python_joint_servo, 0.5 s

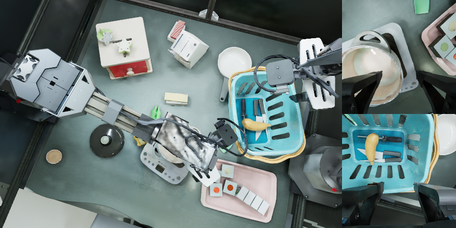R joints -33 -21 28 -3 78 -52, 156 -257 193, 8 4 -100, 93 35 9, 46. L joints -9 42 -35 1 85 -60, -82 -53 78, 3 4 -100, -63 -77 -5, 62. Camera -119 -10 719, 22 6 -97, 27 -96 1
right.servo_j([-0.571, -0.361, 0.483, -0.053, 1.361, -0.910])
right.gripper.move(0.046)
left.servo_j([-0.149, 0.735, -0.609, 0.013, 1.477, -1.054])
left.gripper.move(0.062)

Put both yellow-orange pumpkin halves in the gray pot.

left.servo_j([-0.171, 0.662, -0.671, 0.061, 1.592, -0.889])
left.gripper.move(0.063)
